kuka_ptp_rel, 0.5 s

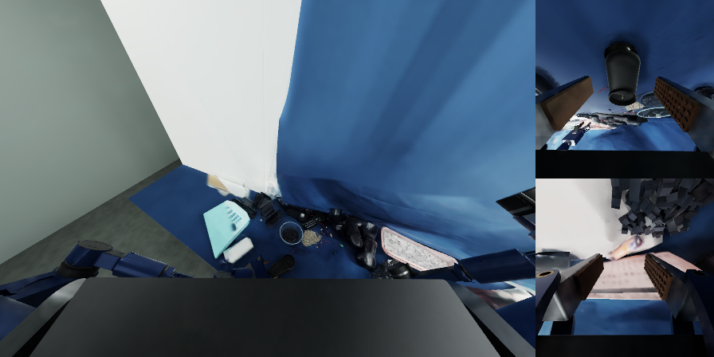R joints -75 43 -89 -6 68 -18, 242 -697 41, 43 -58 -69, 80 60 0, 53. L joints 61 88 -85 7 45 120, 219 -27 82, 28 -49 -83, 87 49 1, 74. Torso joints 247. Base. Camera 20 1 896, 71 -1 -70, 0 -100 1

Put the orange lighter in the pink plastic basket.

R: PTP_REL {A1 0.17, A2 0.83, A3 2.31, A4 0.10, A5 -1.47, A6 0.07}
R: GRIP(54.3)
L: GRIP(75.3)
